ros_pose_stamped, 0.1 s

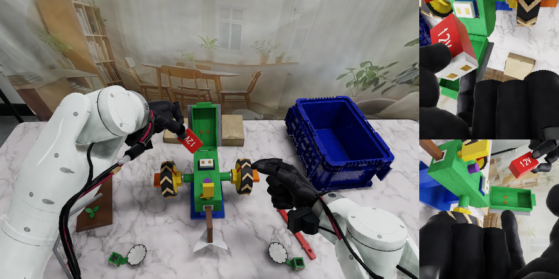R 421 -118 254, 38 87 32, -64 0 76, 46, tips -26 -126 202, -13 -181 197, -30 -137 94, -13 -136 82, 2 -128 80. L 520 53 273, -12 -75 -65, 85 26 -46, 23, tips -31 151 185, -21 171 180, -29 139 86, -18 136 76, 1 130 70. Camera 86 -10 715, 68 0 -73, -1 -100 0
right_pose: {position: {x: 0.4206, y: -0.1182, z: 0.2537}, orientation: {x: -0.063, y: 0.578, z: 0.706, w: 0.405}}
right_gripper: {position: 0.0459}
right_thumb: {thumb_x: -0.0265, thumb_y: -0.1263, thumb_z: 0.2017}
right_index: {index_x: -0.0134, index_y: -0.1815, index_z: 0.1974}
right_middle: {middle_x: -0.0296, middle_y: -0.1374, middle_z: 0.0945}
right_ring: {ring_x: -0.0133, ring_y: -0.1364, ring_z: 0.0824}
right_little: {little_x: 0.0019, little_y: -0.1284, little_z: 0.0801}
left_pose: {position: {x: 0.5202, y: 0.0533, z: 0.2734}, orientation: {x: 0.469, y: 0.778, z: -0.388, w: 0.154}}
left_gripper: {position: 0.0227}
left_thumb: {thumb_x: -0.0309, thumb_y: 0.1511, thumb_z: 0.1847}
left_index: {index_x: -0.0206, index_y: 0.1709, index_z: 0.1796}
left_middle: {middle_x: -0.0290, middle_y: 0.1390, middle_z: 0.0856}
left_ring: {ring_x: -0.0179, ring_y: 0.1359, ring_z: 0.0757}
left_little: {little_x: 0.0009, little_y: 0.1302, little_z: 0.0696}

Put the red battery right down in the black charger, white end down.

right_pose: {position: {x: 0.4033, y: -0.1095, z: 0.2510}, orientation: {x: -0.075, y: 0.598, z: 0.657, w: 0.452}}
right_gripper: {position: 0.0438}
right_thumb: {thumb_x: -0.0265, thumb_y: -0.1262, thumb_z: 0.2017}
left_pose: {position: {x: 0.4980, y: 0.0312, z: 0.2818}, orientation: {x: 0.462, y: 0.748, z: -0.454, w: 0.146}}
left_gripper: {position: 0.0127}
left_thumb: {thumb_x: -0.0312, thumb_y: 0.1510, thumb_z: 0.1847}
left_index: {index_x: -0.0206, index_y: 0.1710, index_z: 0.1797}
